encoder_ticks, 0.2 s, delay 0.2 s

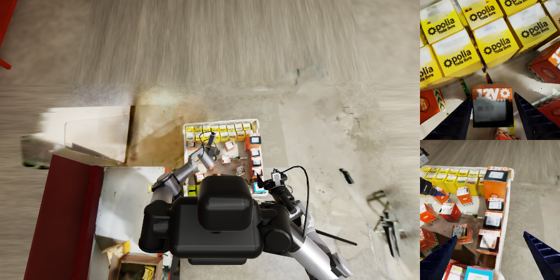R joints 49 -55 3 -133 -18 9 -68, 244 -304 257, 78 24 -57, 28 -96 -3, 103. L joints -40 11 -49 -62 13 52 51, 442 14 80, 47 -16 -87, -30 -95 1, 66. Camera 71 9 1450, 30 1 -95, 0 -100 -1
2602,1423,2080,540,1841,2153,1275,103,1590,2175,1495,1337,2191,2642,2625,66

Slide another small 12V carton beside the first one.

2602,1423,2080,540,1841,2153,1275,103,1573,2178,1469,1361,2202,2624,2611,36
